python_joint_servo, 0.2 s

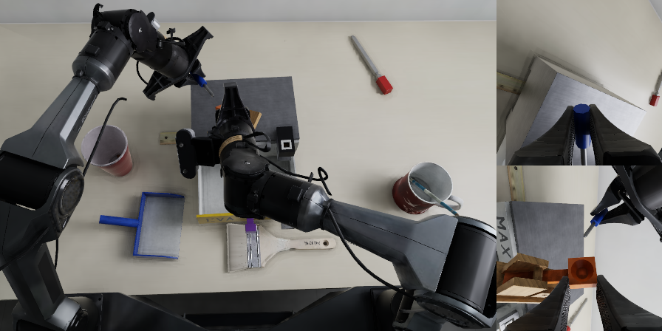R joints 61 99 -75 -55 51 -5, 325 8 242, 78 9 -62, 62 5 78, 26. L joints -19 121 -105 -22 61 -47, 449 76 189, 25 -39 -89, 52 -72 46, 14. Camera -3 -2 848, 36 -3 -93, -3 -100 2
right.servo_j([1.071, 1.732, -1.310, -0.954, 0.898, -0.086])
right.gripper.move(0.026)
left.servo_j([-0.331, 2.110, -1.828, -0.376, 1.066, -0.822])
left.gripper.move(0.014)

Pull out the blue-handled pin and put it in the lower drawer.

right.servo_j([1.082, 1.699, -1.361, -0.824, 0.974, -0.403])
right.gripper.move(0.012)
left.gripper.move(0.000)
